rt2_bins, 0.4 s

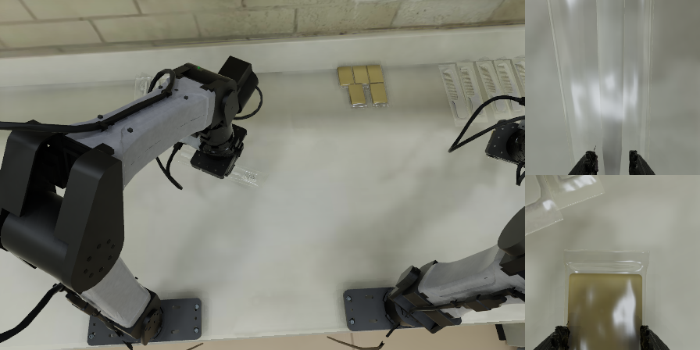R 290 -476 69, 46 -22 -86, -43 -90 0, 34. L 278 82 65, 0 3 -100, 89 -46 -1, 17. Camera -12 7 702, 39 0 -92, -5 -100 -2

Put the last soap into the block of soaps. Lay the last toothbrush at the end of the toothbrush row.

0 150 169 130 129 128 144 255 148 156 132 128 128 95 255
